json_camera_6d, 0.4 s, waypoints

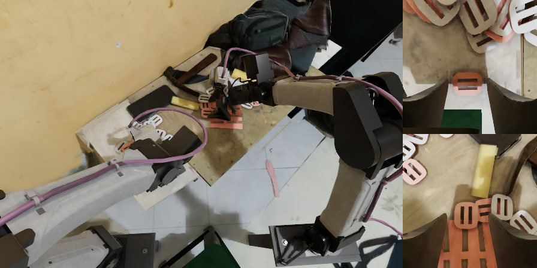R 31 -88 693, -89 13 43, 6 -92 40, 60. L -113 116 611, -28 6 96, 84 -48 27, 56. Camera 619, 3 -45 -89
{"right": {"position": [0.031, -0.088, 0.693], "rotation": [-0.445, -0.382, -0.810, 0.059, -0.915, 0.399], "gripper": 0.060}, "left": {"position": [-0.113, 0.116, 0.611], "rotation": [-0.473, -0.877, -0.087, 0.836, -0.477, 0.271], "gripper": 0.056}}

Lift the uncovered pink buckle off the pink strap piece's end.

{"right": {"position": [0.034, -0.078, 0.710], "rotation": [-0.479, -0.367, -0.798, 0.047, -0.918, 0.394], "gripper": 0.059}, "left": {"position": [-0.113, 0.116, 0.611], "rotation": [-0.473, -0.877, -0.087, 0.836, -0.477, 0.271], "gripper": 0.056}}
